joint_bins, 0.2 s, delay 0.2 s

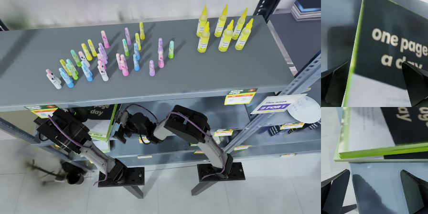R joints 61 128 58 54 -11 -3, 235 262 24, 28 92 -27, 96 -29 0, 87. L joints 56 110 50 13 61 18, 329 456 43, 91 -22 -36, -7 -91 40, 87. Camera -171 49 931, 50 -1 -87, -5 -100 -1

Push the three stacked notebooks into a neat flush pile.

129 134 134 130 128 129 255 129 131 136 110 133 144 255
